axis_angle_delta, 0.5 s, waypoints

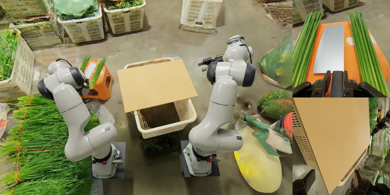R 620 -407 130, 8 82 -57, 6 57 82, 76. L 648 556 -60, 72 -21 -66, -28 -96 0, 29. Camera -197 45 1205, 46 -1 -89, -2 -100 0

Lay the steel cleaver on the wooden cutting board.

right position: 0.0 0.0 0.0; gripper: 7.6
left position: 0.2 -0.1 2.3; rotation: 0.25 0.97 0.00 6.9; gripper: 0.0
